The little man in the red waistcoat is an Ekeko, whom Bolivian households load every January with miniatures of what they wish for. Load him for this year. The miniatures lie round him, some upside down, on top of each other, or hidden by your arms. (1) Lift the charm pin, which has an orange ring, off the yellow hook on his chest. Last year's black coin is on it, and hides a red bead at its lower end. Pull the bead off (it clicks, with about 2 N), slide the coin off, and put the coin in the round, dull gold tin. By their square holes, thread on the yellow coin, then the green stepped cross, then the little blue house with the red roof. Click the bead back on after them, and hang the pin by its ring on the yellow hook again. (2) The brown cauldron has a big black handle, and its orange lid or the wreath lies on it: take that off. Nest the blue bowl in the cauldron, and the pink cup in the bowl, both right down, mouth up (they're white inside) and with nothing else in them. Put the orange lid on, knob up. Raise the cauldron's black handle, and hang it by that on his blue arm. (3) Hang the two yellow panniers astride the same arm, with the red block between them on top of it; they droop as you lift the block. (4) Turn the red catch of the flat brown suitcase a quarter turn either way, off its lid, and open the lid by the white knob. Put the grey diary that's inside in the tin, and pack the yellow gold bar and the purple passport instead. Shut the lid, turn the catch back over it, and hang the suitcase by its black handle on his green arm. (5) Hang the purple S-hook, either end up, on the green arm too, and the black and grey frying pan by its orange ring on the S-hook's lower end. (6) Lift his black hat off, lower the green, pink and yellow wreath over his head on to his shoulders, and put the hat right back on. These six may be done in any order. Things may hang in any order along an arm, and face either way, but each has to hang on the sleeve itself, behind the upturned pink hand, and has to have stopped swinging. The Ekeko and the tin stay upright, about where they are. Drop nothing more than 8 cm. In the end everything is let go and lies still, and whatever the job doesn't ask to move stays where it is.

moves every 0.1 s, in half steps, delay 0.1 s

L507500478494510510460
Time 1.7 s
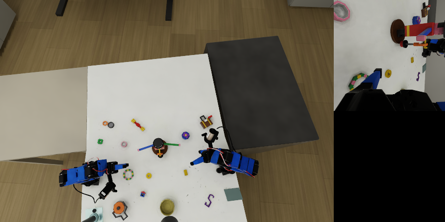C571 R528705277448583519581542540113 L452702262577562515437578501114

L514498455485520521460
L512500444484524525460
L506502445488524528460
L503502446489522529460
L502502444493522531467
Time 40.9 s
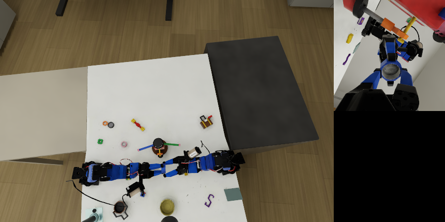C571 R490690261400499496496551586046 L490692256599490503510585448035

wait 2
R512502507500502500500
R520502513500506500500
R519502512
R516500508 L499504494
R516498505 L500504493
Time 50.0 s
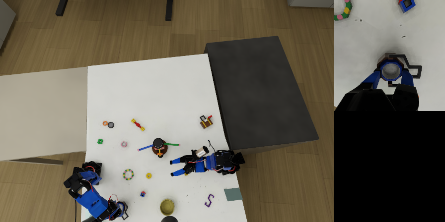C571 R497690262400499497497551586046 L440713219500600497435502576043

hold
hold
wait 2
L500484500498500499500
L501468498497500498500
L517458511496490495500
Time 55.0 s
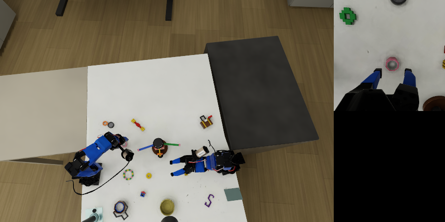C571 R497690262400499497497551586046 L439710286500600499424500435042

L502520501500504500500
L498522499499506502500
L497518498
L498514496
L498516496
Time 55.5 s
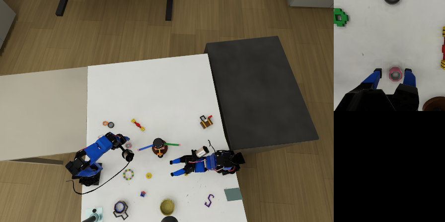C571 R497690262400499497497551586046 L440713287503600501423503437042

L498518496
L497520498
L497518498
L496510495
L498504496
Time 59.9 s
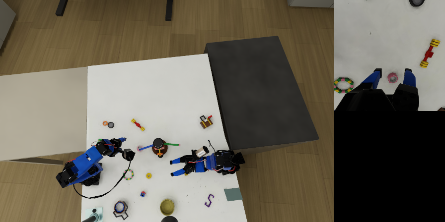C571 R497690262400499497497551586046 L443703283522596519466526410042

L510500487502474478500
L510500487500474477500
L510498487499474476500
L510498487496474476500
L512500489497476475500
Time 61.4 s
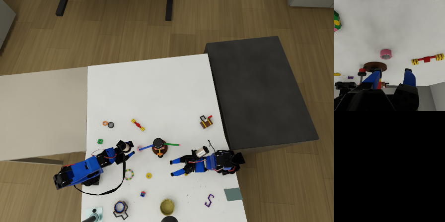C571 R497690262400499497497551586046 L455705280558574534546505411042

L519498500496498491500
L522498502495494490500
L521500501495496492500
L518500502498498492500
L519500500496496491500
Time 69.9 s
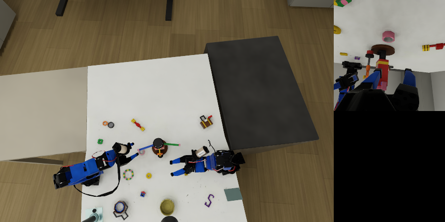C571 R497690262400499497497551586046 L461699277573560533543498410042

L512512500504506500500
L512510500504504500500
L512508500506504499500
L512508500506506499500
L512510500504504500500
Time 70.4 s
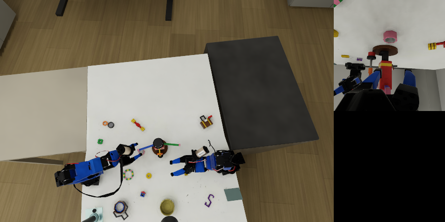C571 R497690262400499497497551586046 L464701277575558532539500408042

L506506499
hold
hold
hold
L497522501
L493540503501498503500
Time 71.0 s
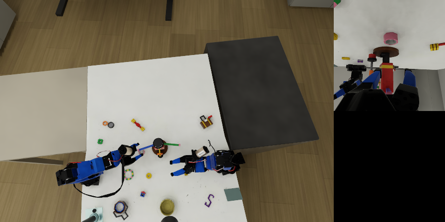C571 R497690262400499497497551586046 L465702277576557532538501407042

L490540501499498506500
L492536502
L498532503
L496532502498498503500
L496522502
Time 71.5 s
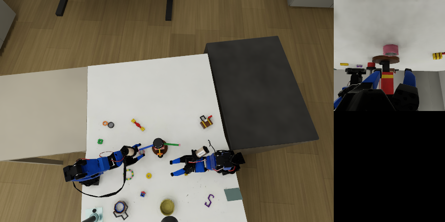C571 R497690262400499497497551586046 L466709277576557532538502407042

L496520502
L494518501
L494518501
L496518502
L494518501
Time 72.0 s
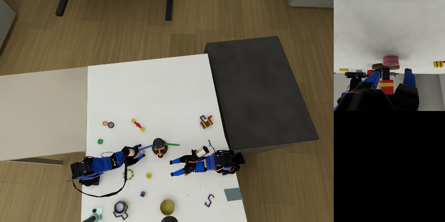C571 R497690262400499497497551586046 L465715277575558532538502407042

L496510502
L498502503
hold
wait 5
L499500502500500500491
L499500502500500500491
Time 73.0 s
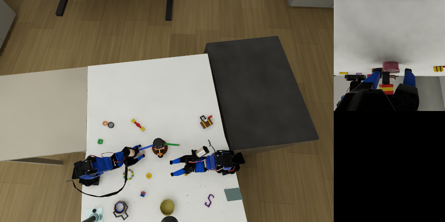C571 R497690262400499497497551586046 L465716277575558532538502407040

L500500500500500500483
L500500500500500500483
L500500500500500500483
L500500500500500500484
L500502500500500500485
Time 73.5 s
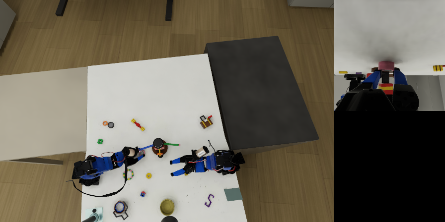C571 R497690262400499497497551586046 L465715277575558532538502408019

L498502499500500500489
L498502499500500500492
hold
hold
hold
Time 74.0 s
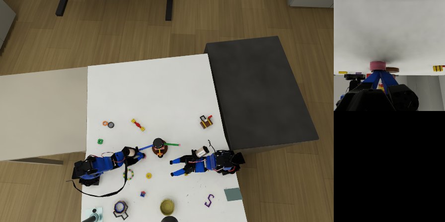C571 R497690262400499497497551586046 L465716277575558532538502408000

hold
hold
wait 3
L495486497499500502500
L487472494
L481470493
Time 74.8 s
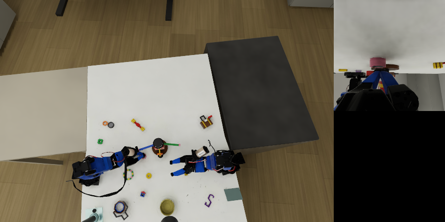C571 R497690262400499497497551586046 L465712277576556532538502408000

L476478490
L485490493
L495498497
L497502498
L497502498
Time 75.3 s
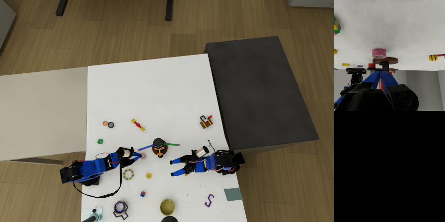C571 R497690262400499497497551586046 L462709276576556533538502408000

L509502494502506497540
L517502487504510493540
L517502487504510493533
L516502486504510493514
L515504488503508495500
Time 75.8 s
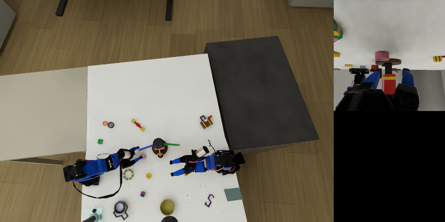C571 R497690262400499497497551586046 L463710275578554531535502406040

L515504488503508495500
L515504488503508495500
L515504488503510495500
L513502487503508495500
L511500490502506497500
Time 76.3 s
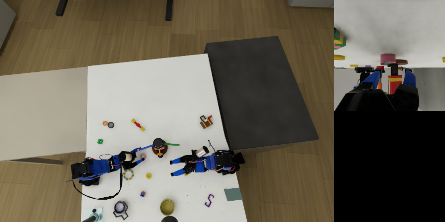C571 R497690262400499497497551586046 L466712272582550527529503404043

L508498495
L505496496
L505496496
L505498496
L505496496
L504496498
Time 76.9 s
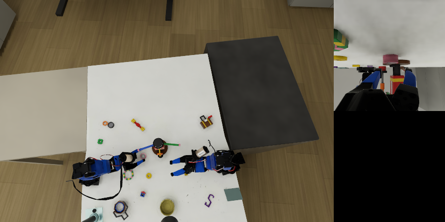C571 R497690262400499497497551586046 L466712272583550526528503404043

hold
hold
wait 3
L500510504
L497520508500496500500
L497524505
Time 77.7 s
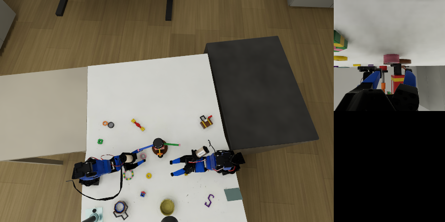C571 R497690262400499497497551586046 L467713272583549526528503404043

L498520503
L498518503
L498514503
L498514503
L498516503
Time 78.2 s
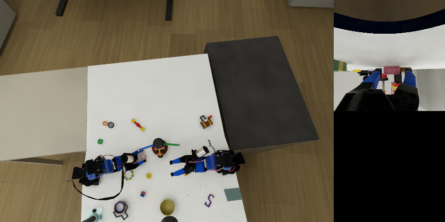C571 R497690262400499497497551586046 L467717272583549526528504404043

L498512503
L498506503
L496504502
L496504502
L496504502
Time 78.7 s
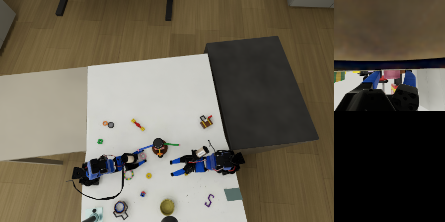C571 R497690262400499497497551586046 L467719272584548526528504404043

L496504502
L496504502
L498502503
L496504502
hold
L499502502501500503493
L499500502502500501493
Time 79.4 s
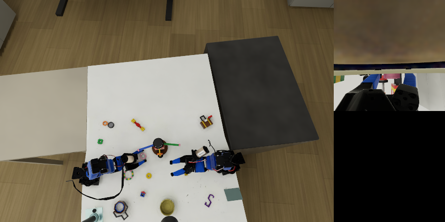C571 R497690262400499497497551586046 L467719272584548526528504404042

L499500502500500500487
L500500500500500500487
L500500500500500500487
L502500497500502500487
L499500497500502500487
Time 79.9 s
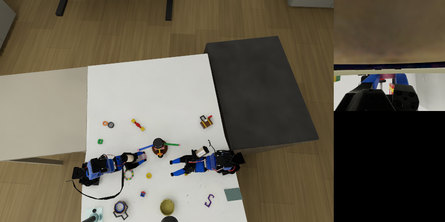C571 R497690262400499497497551586046 L467718273584548528529504404026

L501500498500500500493
L501500498500502500493
L499500497500502500493
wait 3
L498492496499502502490
L493484496499502506490
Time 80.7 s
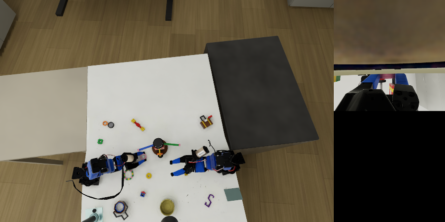C571 R497690262400499497497551586046 L467718273583548527529504404026

L494480480498508499490
L492482467499512494490
L495488471498512496490
L497490479500510496490
L495494481499508497490
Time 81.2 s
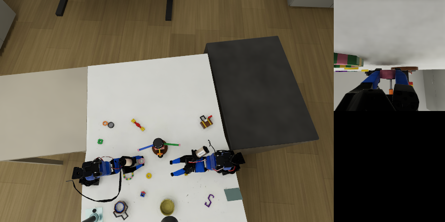C571 R497690262400499497497551586046 L465716267584551520521503402026

L494496482499508497490
L497494486500506496490
L494498487498506499490
L494498487500506500490
L497496486499506497490
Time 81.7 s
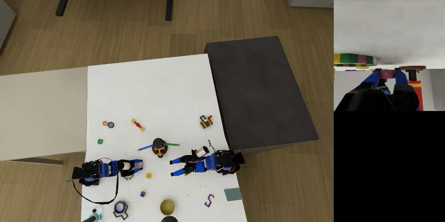C571 R497690262400499497497551586046 L463716262585551513513503401026

L498496492
L499496497
hold
hold
hold
L503504499
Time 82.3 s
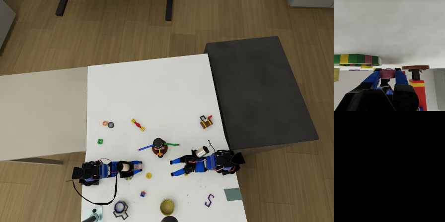C571 R497690262400499497497551586046 L463716261586550512512503401026

L506508499500500496490
L507512500
L508506503
L506500501
L504498500
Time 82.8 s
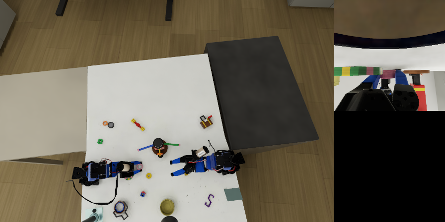C571 R497690262400499497497551586046 L463718261585551511511503401026

L504498500
L504498500
L504498500
hold
hold
R500524500500500488500 L502500501501500498518
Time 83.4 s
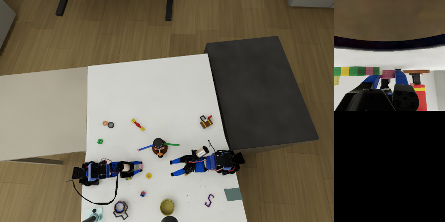C571 R497690262400499497497551586046 L463718261586550511511503401026

R500548500500500477500 L500500500501500498518
R503560499500500469500 L497490498501502503513
R504556500501500472500 L492482495500502507500
R502536501501500484500 L493486496
R500512500 L497482498502504513500
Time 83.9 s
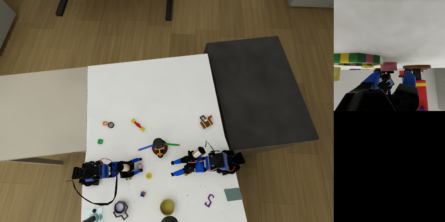C571 R498703262402520497508549587046 L464715261587549511511503401042

L498476499505506522500
L506468499506506513500
L503480499505506519500
L500488500504506531500
L503488499504508531500
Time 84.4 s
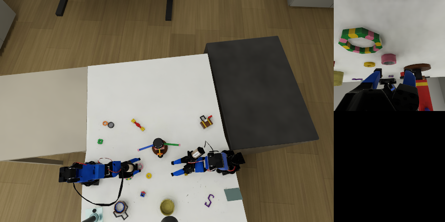C571 R498703262402520497508549587046 L462712260573568509506507400042

L501492498504508531500
L501494498503510533500
L501494498504510535500
L498494499502510534500
L498494499502510534500
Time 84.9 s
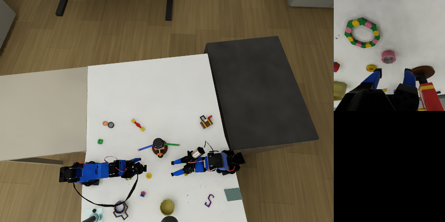C571 R498703262402520497508549587046 L462710260550587506496509401042

L498494499501512536500
L499494497501512536500
L498496499499510535500
L498494499499510535500
L498494499498512537500
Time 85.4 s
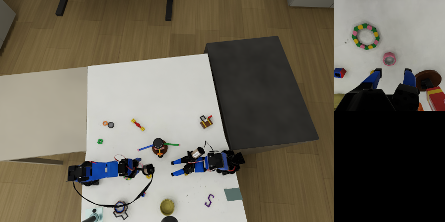C571 R498703262402520497508549587046 L462708260519598503484506401042

L501494498497512536500
L500498500499506521500
hold
hold
hold
